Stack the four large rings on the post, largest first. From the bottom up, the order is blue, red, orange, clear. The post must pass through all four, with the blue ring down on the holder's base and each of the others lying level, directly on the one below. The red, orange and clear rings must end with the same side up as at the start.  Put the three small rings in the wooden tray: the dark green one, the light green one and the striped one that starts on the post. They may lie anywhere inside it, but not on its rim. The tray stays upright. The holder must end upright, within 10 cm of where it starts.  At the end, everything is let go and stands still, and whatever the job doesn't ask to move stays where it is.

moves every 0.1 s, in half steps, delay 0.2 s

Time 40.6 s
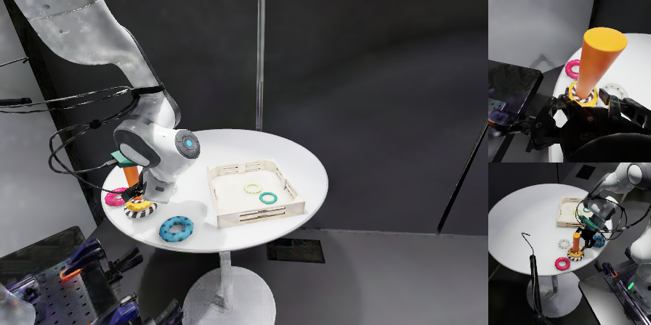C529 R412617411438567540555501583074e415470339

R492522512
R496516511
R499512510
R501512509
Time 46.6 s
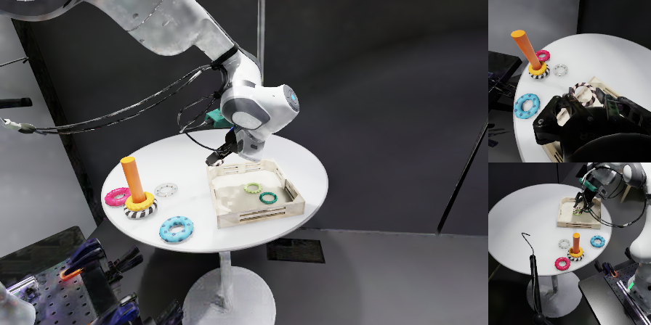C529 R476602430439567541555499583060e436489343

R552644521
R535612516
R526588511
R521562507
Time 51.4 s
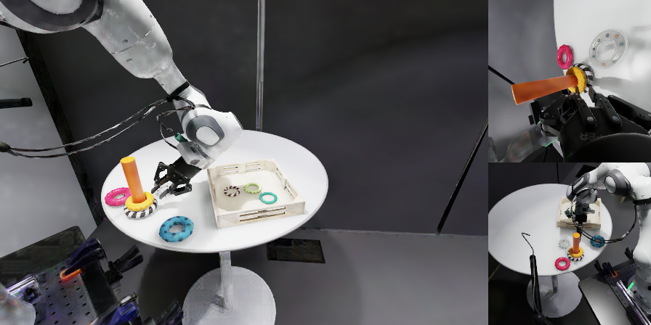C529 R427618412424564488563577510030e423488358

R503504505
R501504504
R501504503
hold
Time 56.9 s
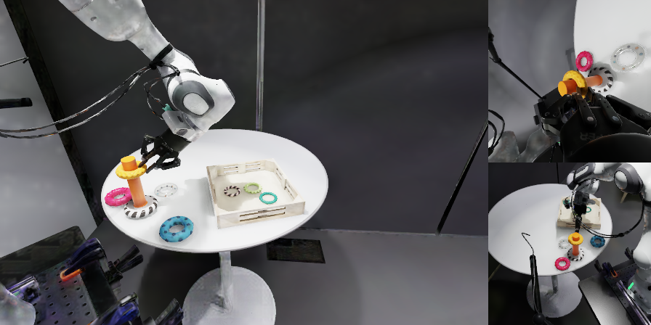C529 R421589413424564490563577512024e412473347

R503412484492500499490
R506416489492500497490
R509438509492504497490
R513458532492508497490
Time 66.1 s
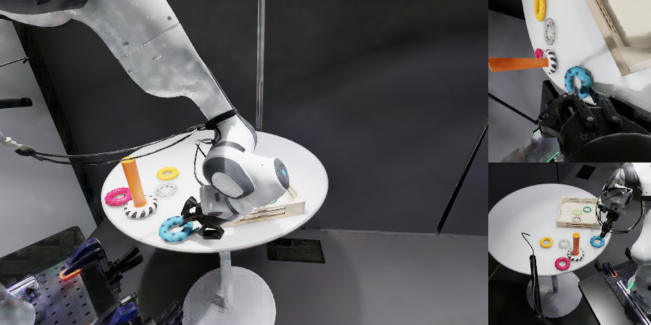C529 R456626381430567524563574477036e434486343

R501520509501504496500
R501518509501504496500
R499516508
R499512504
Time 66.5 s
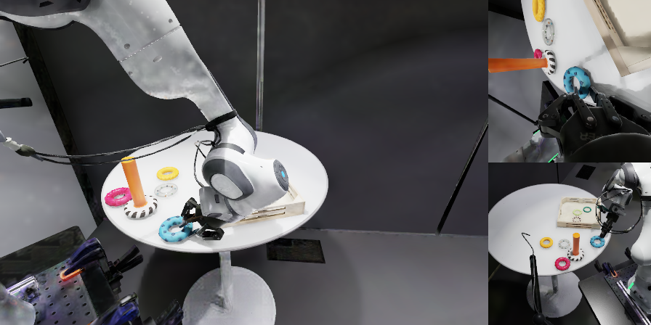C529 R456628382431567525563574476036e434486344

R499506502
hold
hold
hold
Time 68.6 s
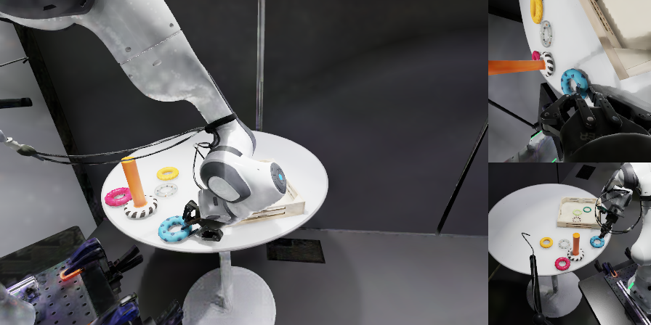C529 R456629382431568526563573476026e434486344

R492450499
R491422503500498500490
R486378523500490500490
R481340538497482501490
R472314552495476503490
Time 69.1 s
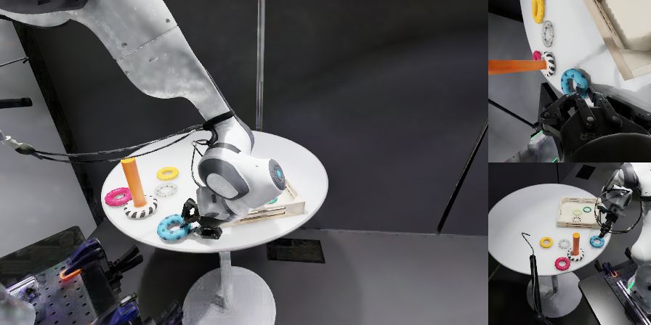C529 R456625384432568526565573478026e430483344

R469302561493472502490
R465304566493470502490
R461312567491468501490
R448330563491470501490
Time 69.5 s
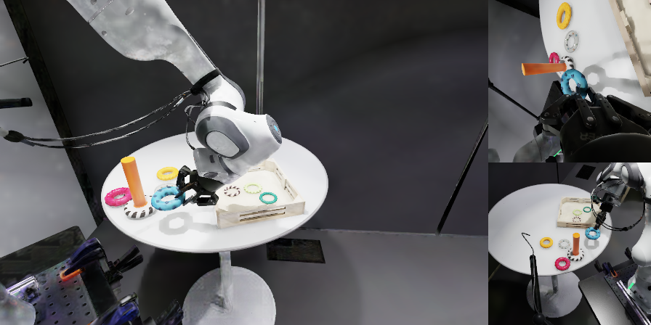C529 R451598397429568517567573490026e420474341

R438346559489470501490
R418382544489472501490
R405412532489474501490
R393450517487478500490
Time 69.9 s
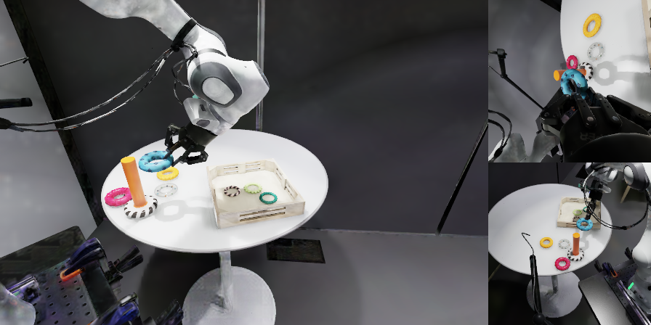C529 R440578409427568507568573501026e412469340

R386476508487482500490
R410500493488488498490
R442516485491496497490
R475508481492500497490
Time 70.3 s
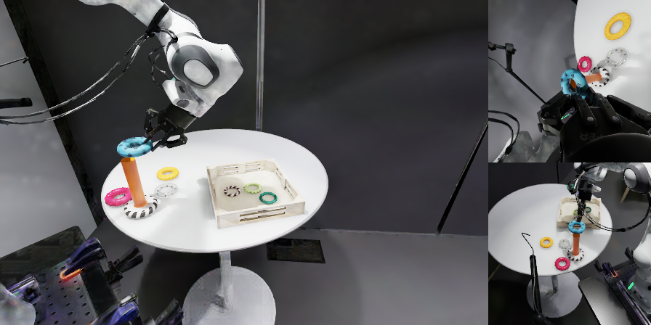C529 R424577414426567498567574506026e407468340

R496496480492504497490
R505484485494504498490
R506480487495504496490
R508480488497504497490
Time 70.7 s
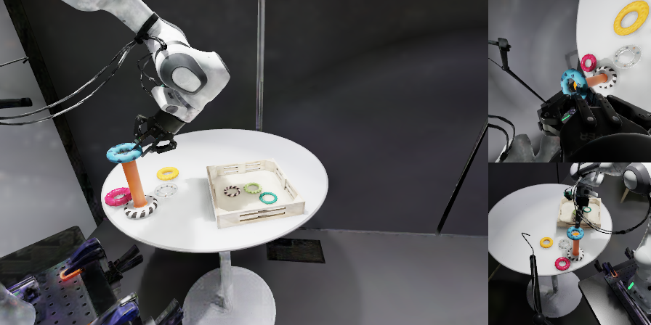C529 R420580413426567496567574506026e406467340

R506478487494504498490
R506480487
R502484488
R499490489
R496496492
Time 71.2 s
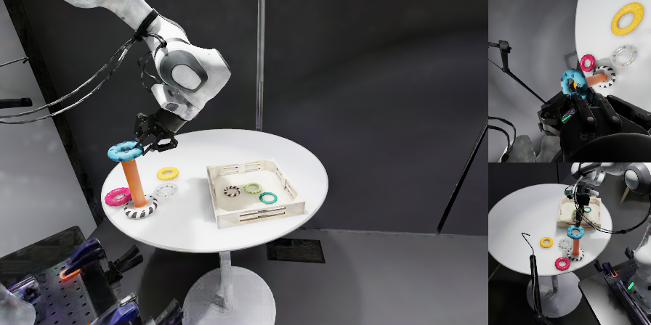C529 R422578413427568498568573503026e405466339

R496500494
hold
hold
hold
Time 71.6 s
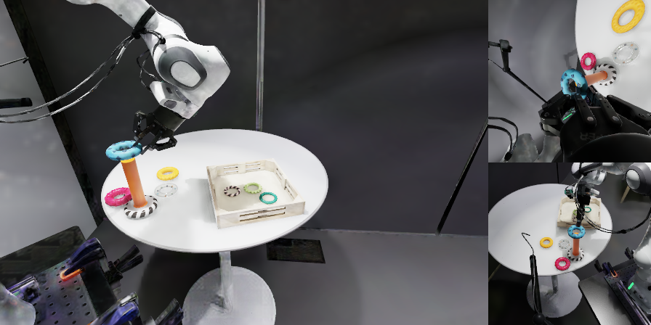C529 R421577411427568496568573503026e405466338

hold
R503502503
R503502503
R501502503
R501502503
R501502503
hold
R505504504
R508504507
R508508507
R508512507
R507520504
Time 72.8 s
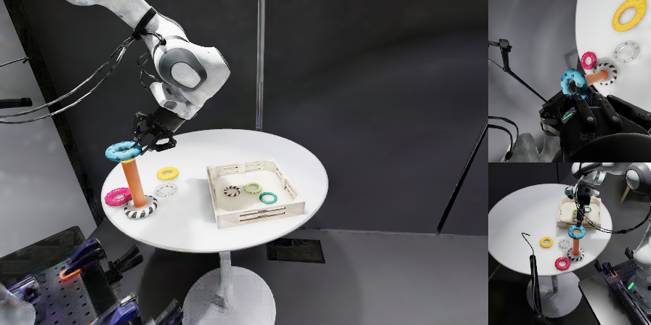C529 R421578411427568496568574502026e405466339

R507528504
R506536506
R508542507
R508552509505498497490
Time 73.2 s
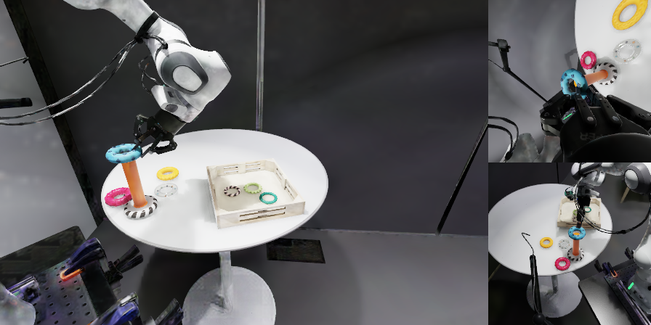C529 R421581411426567495567574501026e406467340

R508560509508498496490
R506584508507498498490
R504606508507498498490
R502624507507500498490
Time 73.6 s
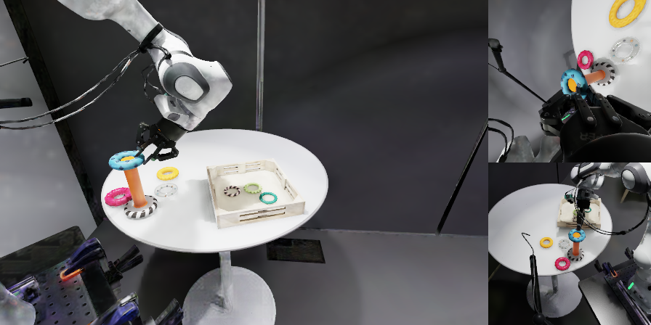C529 R422589411426567494567574501026e410471344

R499632508506500500490
R497632509506500500490
R499630510506502500490
R502604513506502500490
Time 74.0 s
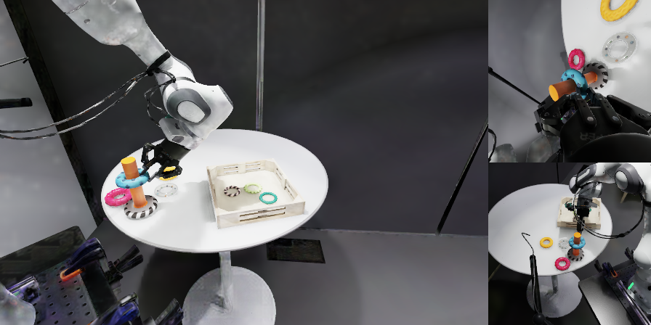C529 R422608410427568493568574501026e415477351

R503580516507502498490
R506552519509500499490
R506532519509500499490
R506518519509502499490
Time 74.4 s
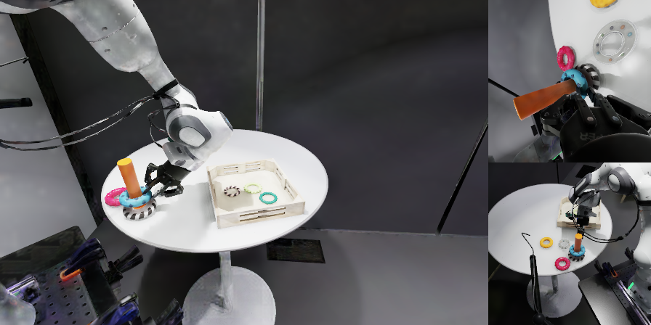C529 R421620409426567493567574501026e418482356

R504510518507502498490
R505506516508502496490
R503506516508502496490
R504506514507502498490
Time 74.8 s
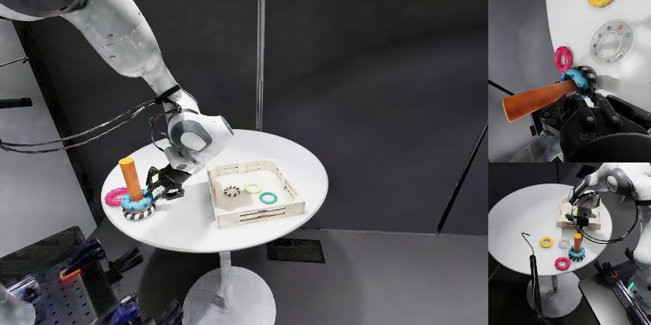C529 R422621410426567493567574502026e419484357

R502506513507502498490
R503506509505500497490
R502506507
R499504502
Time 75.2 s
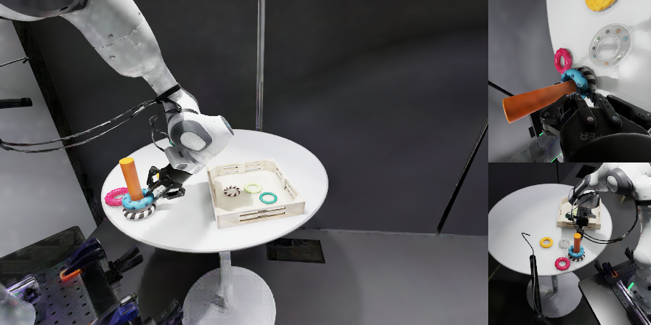C529 R422621411426567495567574503026e419484357

hold
hold
hold
hold
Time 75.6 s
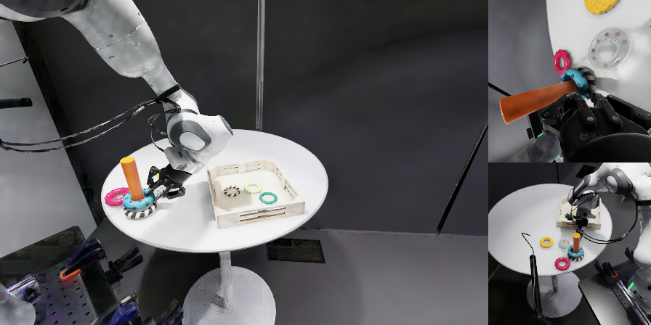C529 R422621412427568496568573504026e419484357

hold
hold
hold
hold
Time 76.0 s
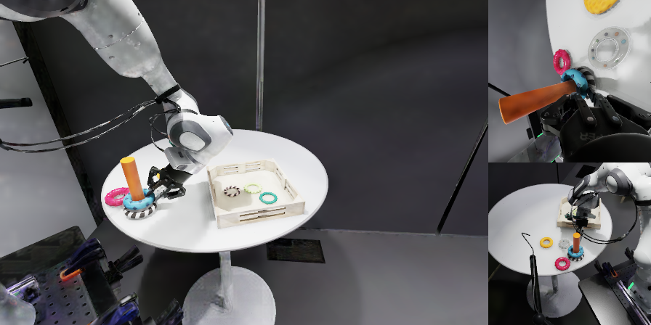C529 R422622412427568496568573504026e419484357

hold
R501498498500500500514
R504498499500500500509
R516486501500500500509
R527474503
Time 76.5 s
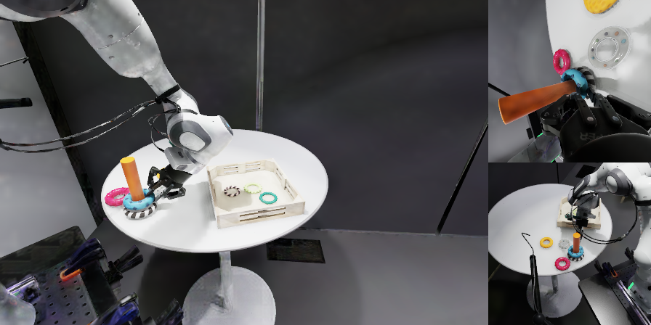C529 R422622412427568496568573504032e419484357

R523462518500492500500
R516450535499482502500
R480454559499460502500
R451466578498442499500
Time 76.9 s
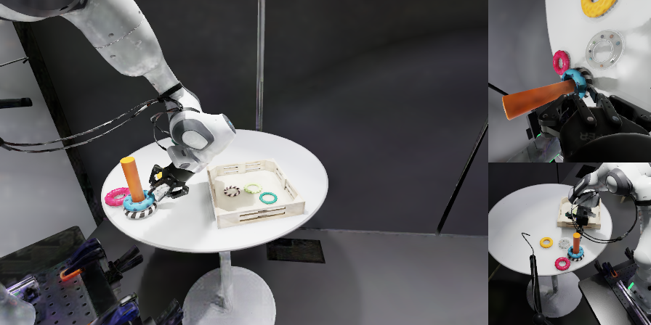C529 R425618415427568495568573507035e418485359

R416492594497426497500
R398514603495418496500
R399538589492424497500
R411554571492432497500
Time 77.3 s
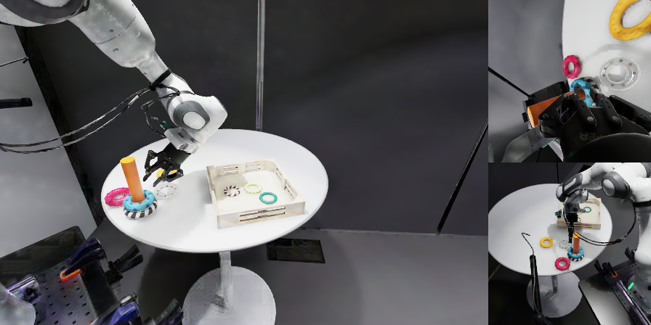C529 R411614428434569471562572531035e413489366

R445558539492456497500
R475554513494476500500
R502534501496490501500
R520514498
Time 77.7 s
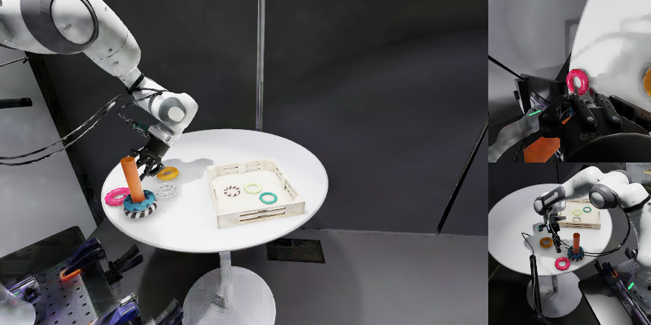C529 R397621434443569456554572543035e408497374

R523502501
R520496503
R516494501
R513496500
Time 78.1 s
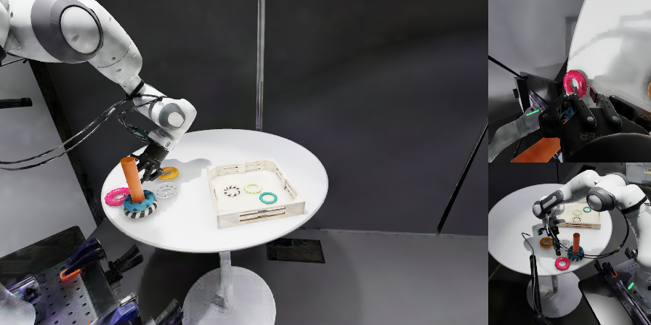C529 R398624434442569456553573543035e408500376

R509496499
R504498499
hold
hold
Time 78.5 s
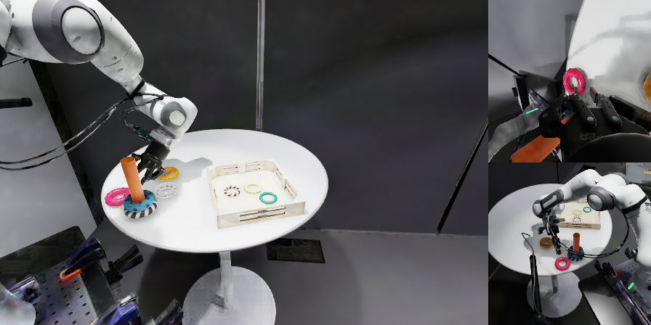C529 R400623434444569455553572544035e409500376

hold
hold
hold
hold
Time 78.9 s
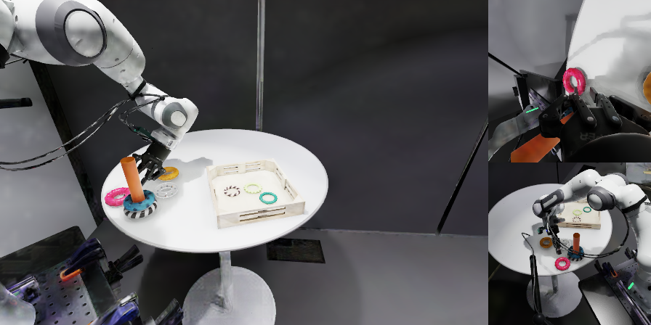C529 R400623434443568454552573544035e410501376

hold
hold
hold
R491506491
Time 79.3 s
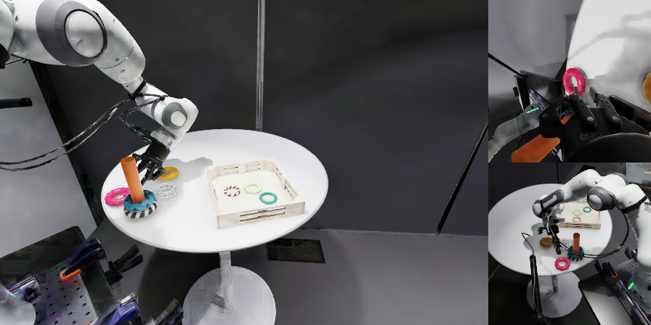C529 R400623434443568454553573543035e410501376

R482514484
R477520480
R476526477
R478526482
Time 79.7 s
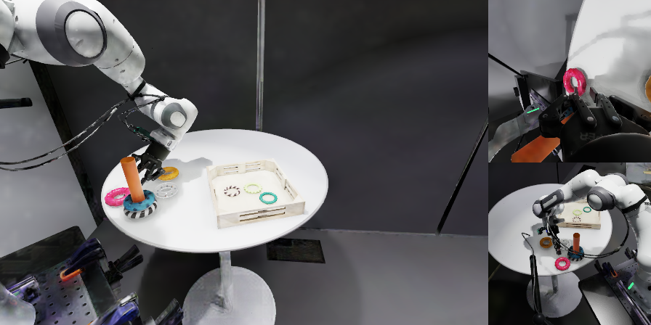C529 R398624433443568453552574543035e410501376

R482524485
R487520489
R488518492
R491516495
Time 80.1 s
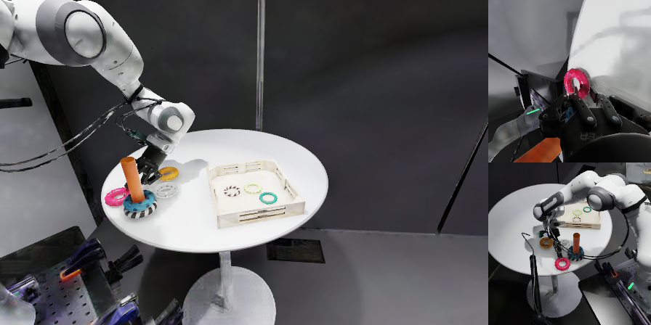C529 R396627430443567452552574542035e409501376

R493514496
R494514498
R494516498
R494514498
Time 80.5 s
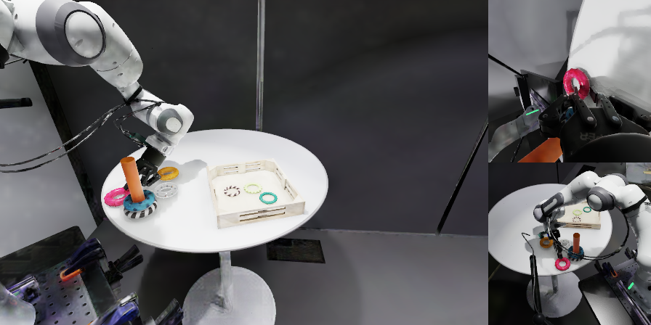C529 R396627430443567452552574542035e409501377

R494514498
R494512500
R496510501
R496510501
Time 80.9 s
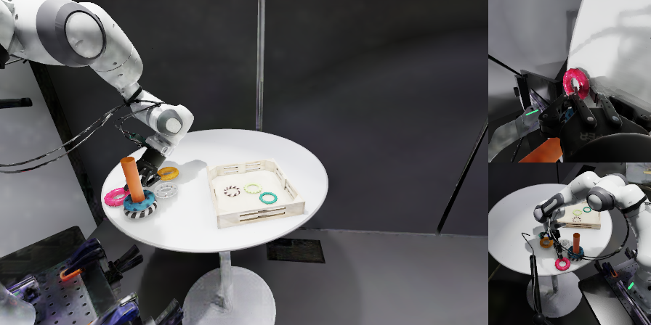C529 R396628430443567453553574542035e409501377

R494508498
R494504498
R496504499
R496504499
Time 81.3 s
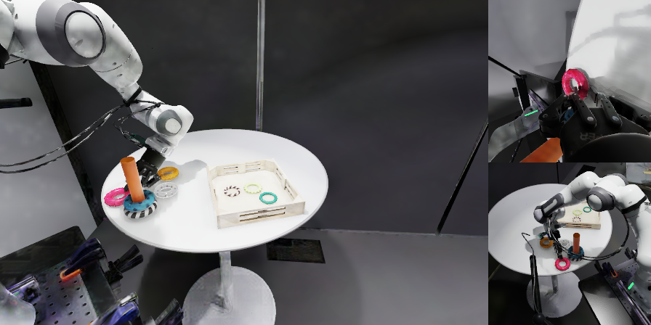C529 R395628430444568453553573543035e409501376

R496504499
R499504497
R501504498
R501504498
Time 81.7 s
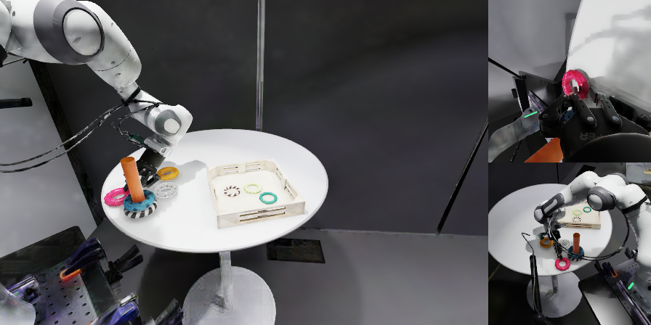C529 R395628430443569454554573543035e408500376

R503504499
R503504499
R501504498
R501506498500500500496
R501506498
R503508499500500500492
R503506497
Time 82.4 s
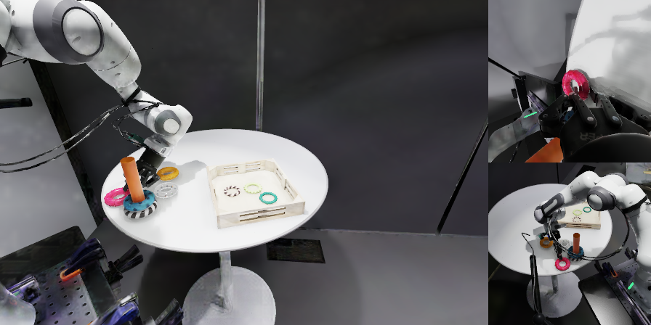C529 R395629430443569455554573543031e408500376

R503506497500498500492
R503506499498498499494
R503506499498498499472
R503504499498498499472
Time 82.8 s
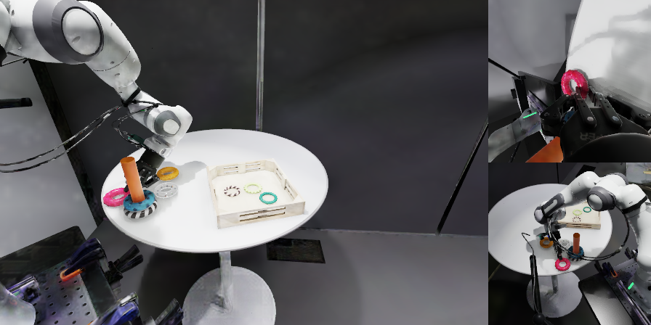C529 R395629430443569455553573543027e408500376

R504492495498498499472
R503480492
R503452492498500499490
R504426493
R506378496498508499490
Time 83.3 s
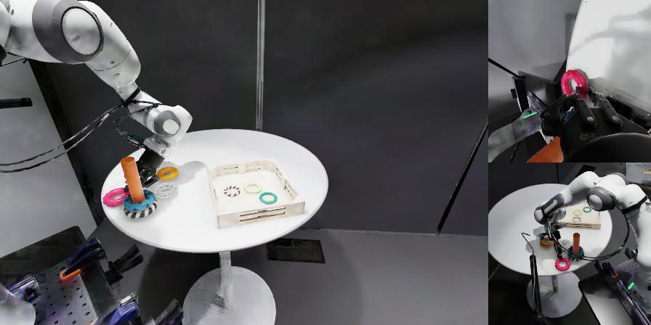C529 R394629429443569455553573543027e408498375

R506336496497514501490
R506304494496520501490
R506288489496524501490
R512288483496526501490
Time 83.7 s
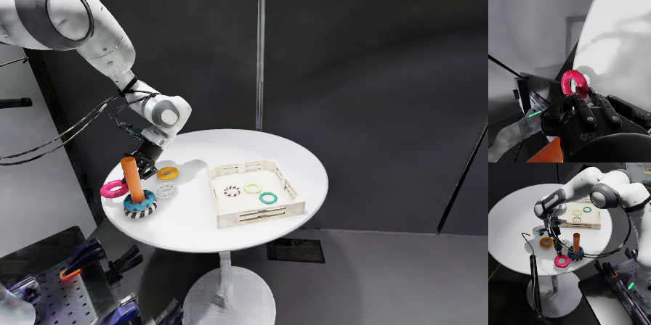C529 R395614431442569458555572542027e406491370

R519296475494528500490
R536324461494526500490
R551348454494524500490
R575392439493524502490
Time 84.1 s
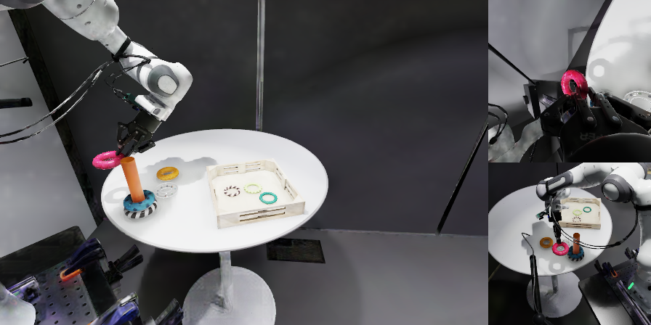C529 R399585430437570466560571536027e404477358

R591424429493524502490
R602458422492522504490
R604480421492518504490
R578498437494510504490
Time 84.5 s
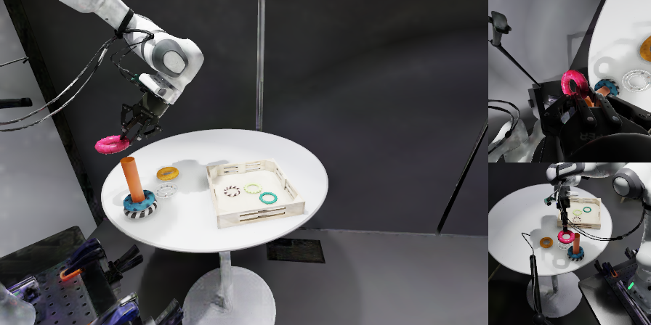C529 R411576423435571473564571529027e404472350

R551510454494502504490
R524504472495496503490
R511498487496494501490
R509492492496494499490
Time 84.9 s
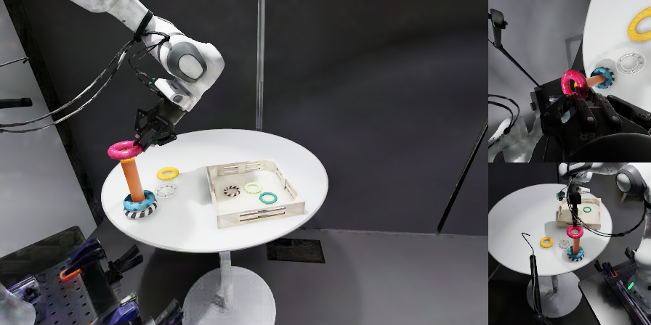C529 R420579415431569477564573524027e407471347

R508488494496494499490
R510486495496494499490
R510486495496494499490
R509486497496496499490
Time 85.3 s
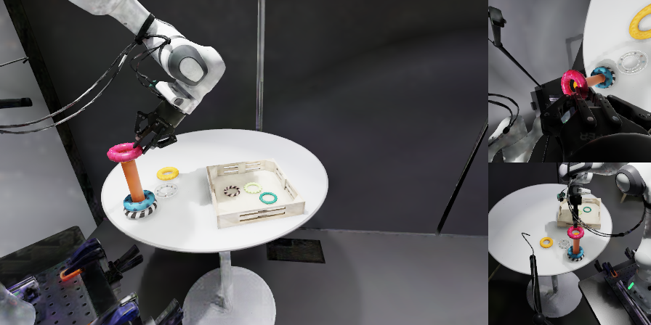C529 R420579415431569476564573524027e407471348

R507486498
R504488499
R503492499
R503496499
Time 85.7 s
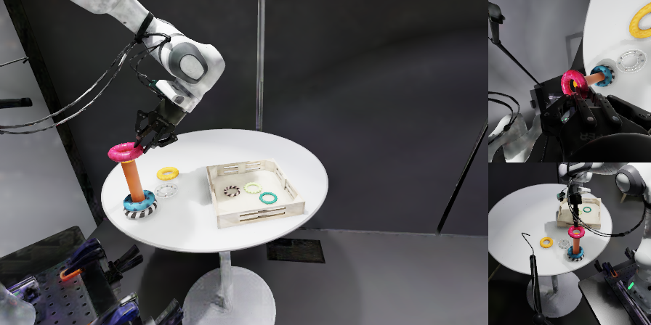C529 R421578415433569474564572526027e407471348

hold
hold
hold
hold
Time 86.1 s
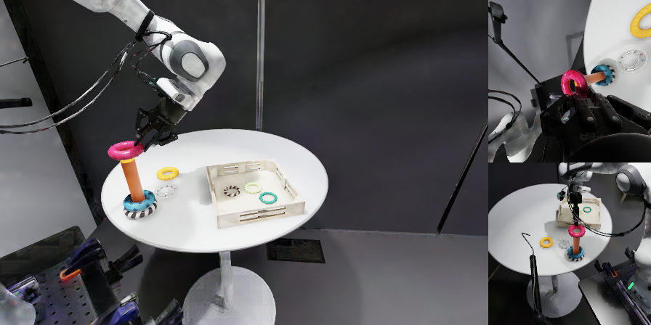C529 R421577414432569474564573525027e408471348

hold
hold
hold
hold
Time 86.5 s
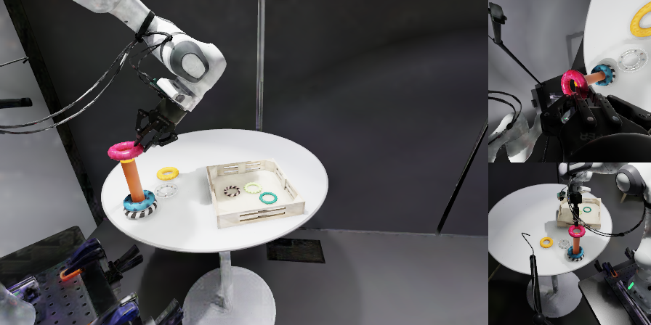C529 R421578414432568474564573524027e408472348

hold
R498508499
R496514499
R496524499
R496532499
R497540501
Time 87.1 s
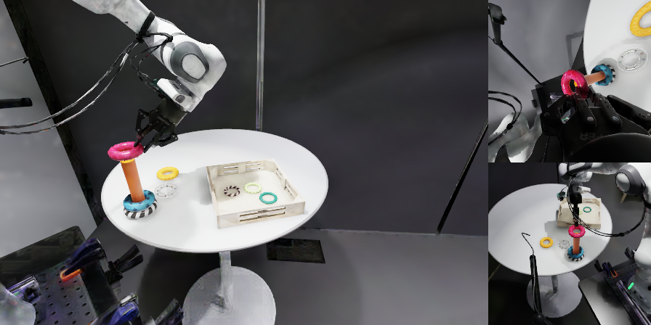C529 R421578414432568473564573524027e408472348

R499546502
R499554502
R497562501
R498590499
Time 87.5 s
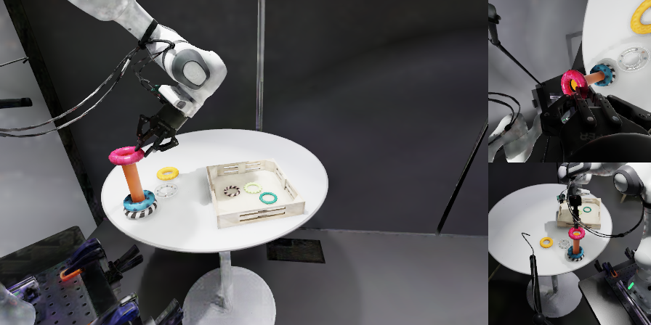C529 R421584414431568473564574522027e410474351

R496618499506498500490
R496638499506496500490
R494648498506496500490
R496622501506498500490
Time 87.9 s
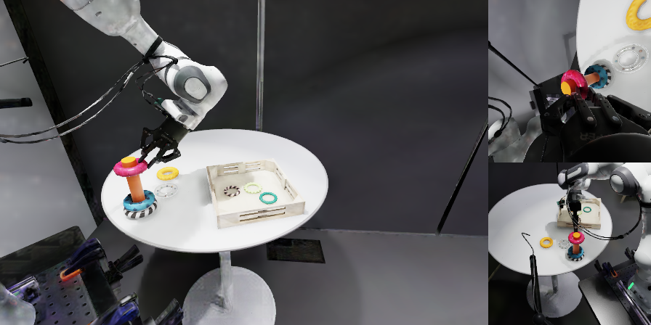C529 R421597414432568473564573522027e412478355

R496590501506498500490
R497554503508498501490
R499528508508498501490
R501512511509500499490
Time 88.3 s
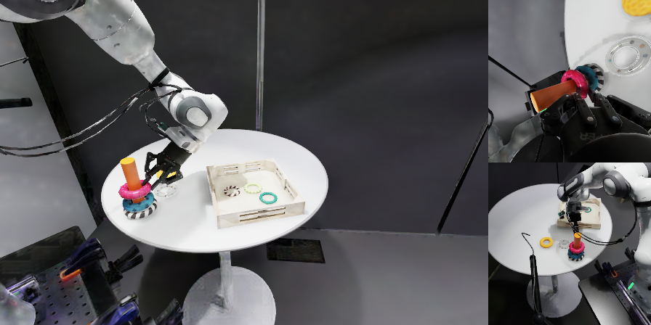C529 R421613413432567471564574521027e416485360

R501508511509500499490
R499506510509500499490
R497506508508500501490
R497506508508500501490
